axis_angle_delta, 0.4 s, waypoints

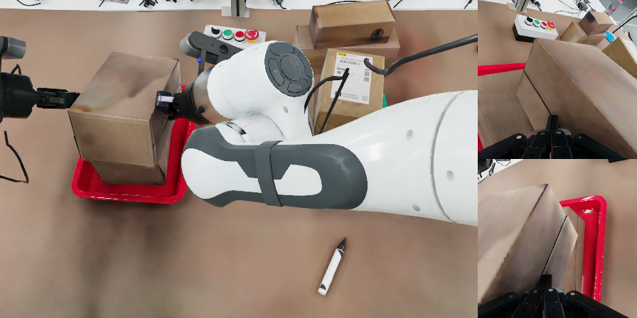R 446 123 229, 37 53 -77, 9 -84 -54, 1. L 471 282 235, 36 -72 -59, -49 -69 54, 0. Camera -8 -3 860, 49 0 -87, 0 -100 0

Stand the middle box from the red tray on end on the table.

right position: -4.0 -1.8 2.3; rotation: 0.23 0.97 0.06 10.9; gripper: 0.0
left position: -4.5 -4.1 2.3; rotation: 0.03 0.99 -0.16 11.5; gripper: 0.1
